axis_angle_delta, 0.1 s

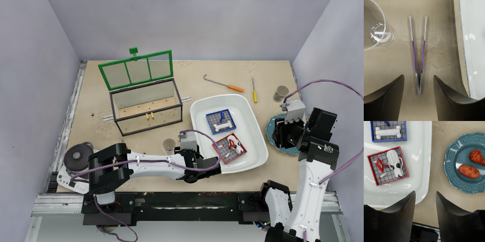R 198 -322 221, 70 16 -70, 23 -97 1, 31. L 158 -1 62, 68 6 -73, 9 -100 1, 43. Camera -150 22 976, 47 0 -88, -1 -100 0

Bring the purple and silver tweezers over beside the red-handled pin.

right gripper: 3.2
left position: 0.3 0.0 -0.2; rotation: 0.27 -0.96 0.05 1.5; gripper: 4.4
